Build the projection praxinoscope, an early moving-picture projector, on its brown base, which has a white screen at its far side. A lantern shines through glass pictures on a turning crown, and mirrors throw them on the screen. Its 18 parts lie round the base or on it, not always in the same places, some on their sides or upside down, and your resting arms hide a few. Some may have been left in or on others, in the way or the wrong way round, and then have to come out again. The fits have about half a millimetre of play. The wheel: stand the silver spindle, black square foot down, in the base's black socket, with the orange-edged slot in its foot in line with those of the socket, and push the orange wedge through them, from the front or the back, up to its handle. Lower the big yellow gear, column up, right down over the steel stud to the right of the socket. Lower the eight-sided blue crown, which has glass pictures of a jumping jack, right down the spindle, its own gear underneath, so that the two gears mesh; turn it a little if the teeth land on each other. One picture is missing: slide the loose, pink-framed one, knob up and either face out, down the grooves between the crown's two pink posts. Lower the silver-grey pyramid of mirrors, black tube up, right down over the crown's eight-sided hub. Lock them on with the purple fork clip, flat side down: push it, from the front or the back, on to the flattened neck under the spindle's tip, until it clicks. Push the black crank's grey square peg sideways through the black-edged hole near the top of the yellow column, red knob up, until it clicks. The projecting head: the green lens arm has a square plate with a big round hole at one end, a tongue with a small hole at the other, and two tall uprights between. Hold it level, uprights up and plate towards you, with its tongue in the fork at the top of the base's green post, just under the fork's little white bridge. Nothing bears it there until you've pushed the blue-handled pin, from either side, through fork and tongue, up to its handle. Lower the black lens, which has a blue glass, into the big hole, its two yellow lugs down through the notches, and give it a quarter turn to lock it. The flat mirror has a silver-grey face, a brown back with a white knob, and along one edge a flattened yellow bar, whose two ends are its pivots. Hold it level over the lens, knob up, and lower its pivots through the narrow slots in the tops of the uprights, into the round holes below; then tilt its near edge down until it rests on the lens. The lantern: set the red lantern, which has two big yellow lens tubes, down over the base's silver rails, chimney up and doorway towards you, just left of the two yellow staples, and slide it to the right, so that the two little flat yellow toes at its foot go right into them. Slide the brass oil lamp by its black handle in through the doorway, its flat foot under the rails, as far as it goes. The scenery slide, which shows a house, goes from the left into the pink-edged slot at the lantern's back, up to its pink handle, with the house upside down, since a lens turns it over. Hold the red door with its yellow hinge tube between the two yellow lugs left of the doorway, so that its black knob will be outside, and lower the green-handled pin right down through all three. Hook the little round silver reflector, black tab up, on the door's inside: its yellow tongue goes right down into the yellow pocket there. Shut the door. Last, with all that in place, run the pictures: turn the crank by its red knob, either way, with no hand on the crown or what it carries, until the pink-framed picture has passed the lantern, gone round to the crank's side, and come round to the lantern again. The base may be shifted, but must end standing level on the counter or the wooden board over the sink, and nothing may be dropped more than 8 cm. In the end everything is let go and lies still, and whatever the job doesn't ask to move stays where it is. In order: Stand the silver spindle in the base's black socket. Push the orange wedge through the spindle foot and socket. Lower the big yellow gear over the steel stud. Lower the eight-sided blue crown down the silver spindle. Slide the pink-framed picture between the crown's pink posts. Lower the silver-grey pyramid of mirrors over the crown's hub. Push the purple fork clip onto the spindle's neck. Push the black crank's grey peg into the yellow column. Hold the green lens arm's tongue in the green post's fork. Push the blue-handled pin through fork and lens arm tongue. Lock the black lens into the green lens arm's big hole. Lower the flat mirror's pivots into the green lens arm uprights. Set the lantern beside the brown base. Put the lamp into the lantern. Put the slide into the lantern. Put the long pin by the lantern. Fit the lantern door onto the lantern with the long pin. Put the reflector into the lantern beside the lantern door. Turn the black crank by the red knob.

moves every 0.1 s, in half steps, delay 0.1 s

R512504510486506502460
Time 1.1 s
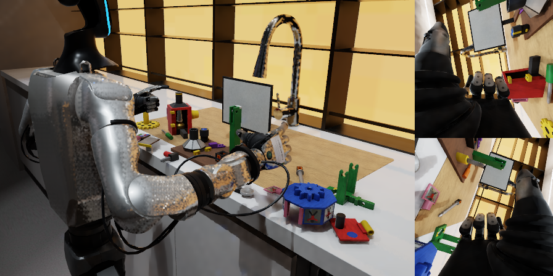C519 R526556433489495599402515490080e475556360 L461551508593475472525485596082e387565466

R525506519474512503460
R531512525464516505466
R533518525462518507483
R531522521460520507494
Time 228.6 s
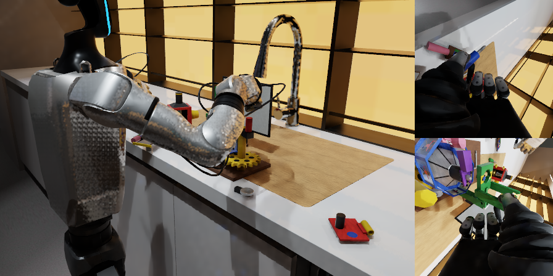C519 R511546475440533573423498437017e499546394 L439566520456585530576517563013e393550483

L498496504e542552487
L492494506
L496498502
hold
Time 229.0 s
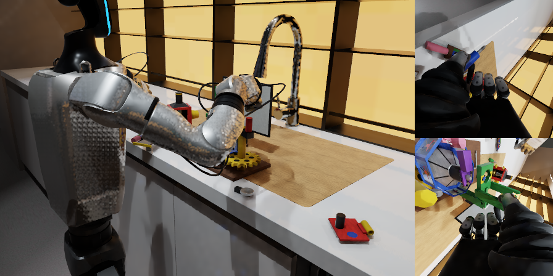C519 R511546475440533573423498437017e499546394 L439565521456584531576516563013e397556482

L502504496
hold
hold
hold
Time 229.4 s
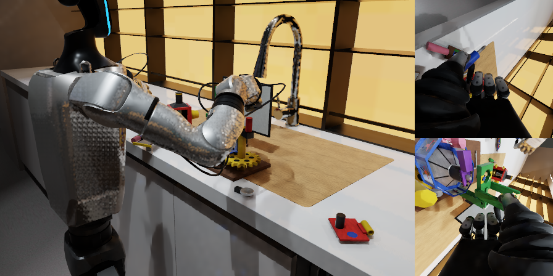C519 R511546475440533573423498437017e499546394 L439565520456584531576517563013e398557482

hold
hold
L514496498488494490490
L526492497477488481490
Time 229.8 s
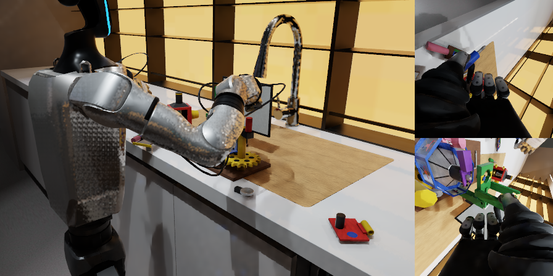C519 R511546475440533573423498437017e499546394 L439565520456585530575516564013e399557482

L534494493467484473490
L532500489465486473490e517484515
L530502491465486471490e506480514
L530502491463486471490
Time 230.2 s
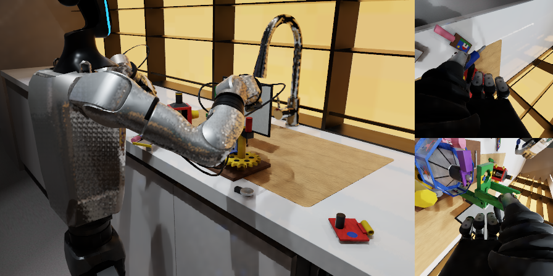C519 R511546475440533573423498437017e499546394 L445562520469595510571516569013e404555485

L532500493463486469490
L528498493465484471490
L524496495465484471490e502486508
L524496495467484469490e494484508
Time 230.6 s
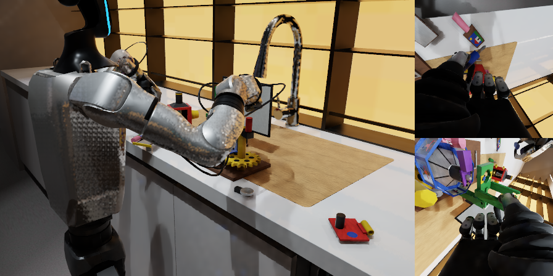C519 R511546475440533573423498437017e499546394 L449561520484598490568518571013e406554486

L526496495465486469490
L530496493465486469490
L526492495467486469490
L524492495467484469490e500494504
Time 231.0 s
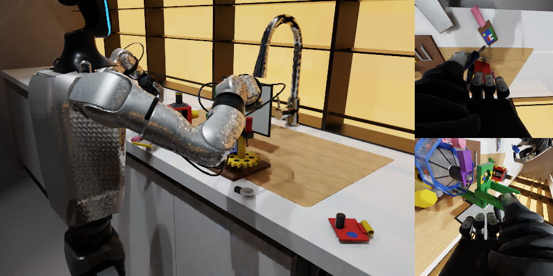C519 R511546475440533573423498437017e499546394 L453560520503595470564521574013e407552487

L524490495467484469490e496492504
L526490495467484469490
L530490493467486469490
L528486495467486469490
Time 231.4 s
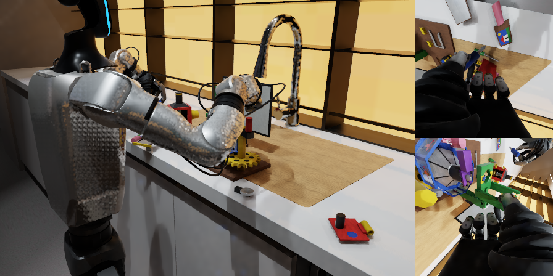C519 R511546475440533573423498437017e499546394 L456559520523585453560525576013e407551487

L528484495467484469490
L528484495467484469490e502498500
L530482493469484469490e500498500
L532484491467486469490
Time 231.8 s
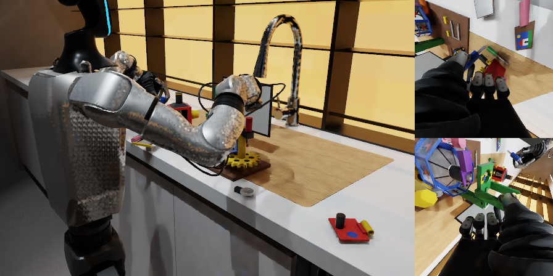C519 R511546475440533573423498437017e499546394 L460557520543569442557530577013e410552487

L536486489467486469490
L534482491467486469490
L534478489469484469490
L536478489469484469490
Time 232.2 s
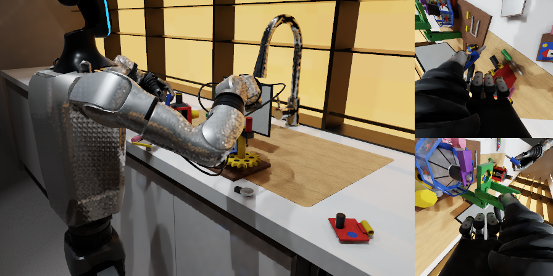C519 R511546475440533573423498437017e499546394 L466554518561544434555536575013e413554486

L536478487471486471490
L532480489475488475490
L528482489479492481490
L524484489485494484490
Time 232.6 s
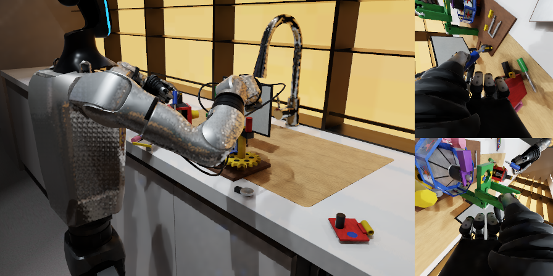C519 R511546475440533573423498437017e499546394 L471552517571525435554540574013e416557484

L522486489488496486490
L520488489490496486490
L520488489490496488490
L520488489490496488490
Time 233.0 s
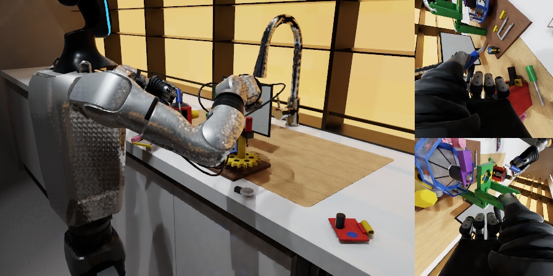C519 R511546475440533573423498437017e499546394 L473551516576513436554542573013e419558483

L518490489494498490490
L512492492498500494490
L508492492
L508494492
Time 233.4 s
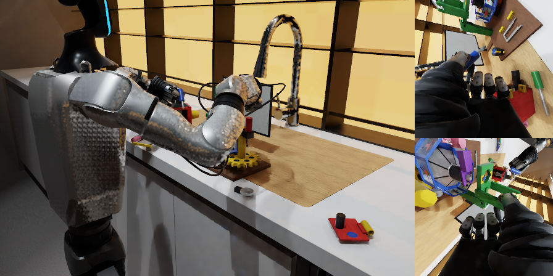C519 R511546475440533573423498437017e499546394 L475551516578507438553543573013e420559482

L508494492
L508494492
L506496492
L504498496
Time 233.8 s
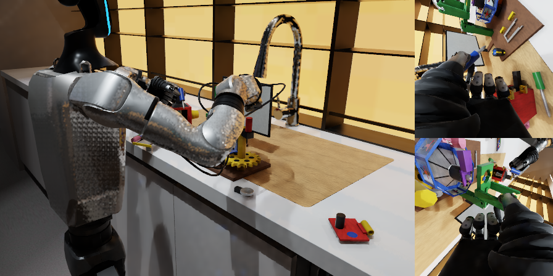C519 R511546475440533573423498437017e499546394 L475550515578507438554543573013e421559482

hold
hold
Le472492511
Le447480520
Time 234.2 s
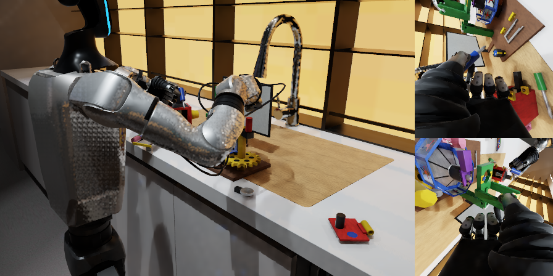C519 R511546475440533573423498437017e499546394 L476550516578508438554542573013e418558483

L502502494e433470524
L506500490496504498490e435462522
L500504496e433450522
L494508504e433438520
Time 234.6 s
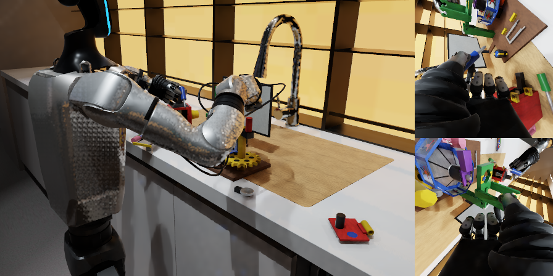C519 R511546475440533573423498437017e499546394 L477549514576507436557541571013e411554486

L492510508496494504490e437428518
L494508510496492502490e445420516
L492506512494490500490e458426511
L489504516494488500490
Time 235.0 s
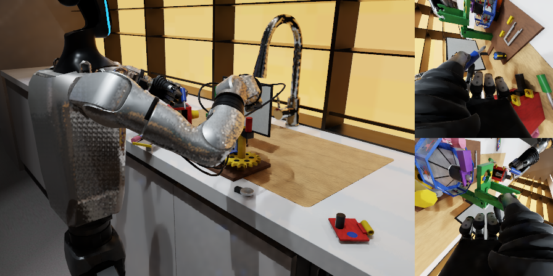C519 R511546475440533573423498437017e499546394 L477550513574509433558541570013e403544489

L487504522494486500490
L487496524498488500490
L489494520500490500490
L494496510
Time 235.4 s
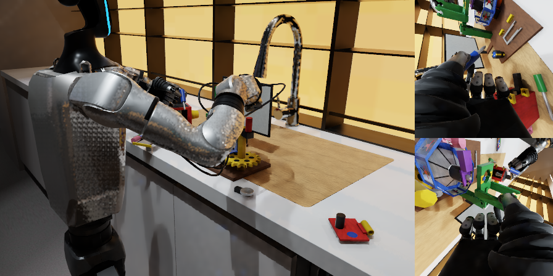C519 R511546475440533573423498437017e499546394 L476551514577508436555543572013e400540490

L498496504
L498496500
hold
hold
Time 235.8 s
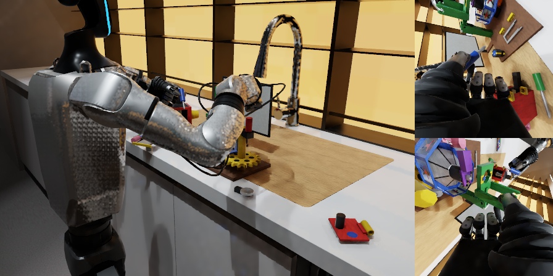C519 R511546475440533573423498437017e499546394 L476550515578507437554543572013e400539490

hold
hold
Le510528496
Le522556493
L496496506e536568489
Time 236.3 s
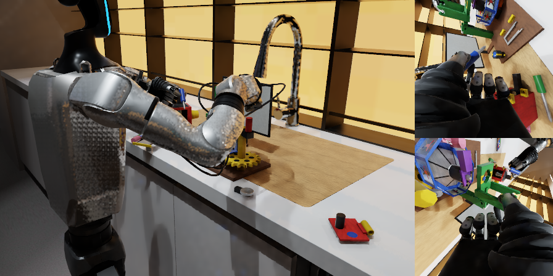C519 R511546475440533573423498437017e499546394 L476551514577506436555544571013e401541489

L494492514506496500490e543562484
L494502510e553564480
L492510506496496502490e563564476
L492508506494494502490e573558471
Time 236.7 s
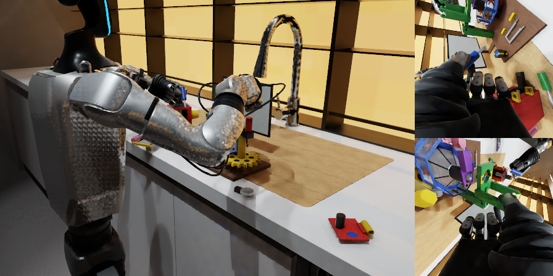C519 R511546475440533573423498437017e499546394 L477549514576508435557541571013e408551487

L492508508494492500490e579548467
L494510506494492500490e581538465
L494510502492494502490
L496510496492498504490
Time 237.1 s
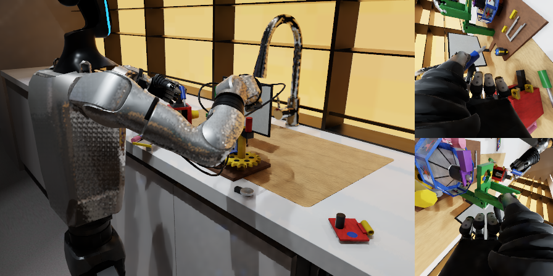C519 R511546475440533573423498437017e499546394 L476549516578508437555540573013e418557484

L502510490492502502490
L508508488494504500490
L506506492
L502506498
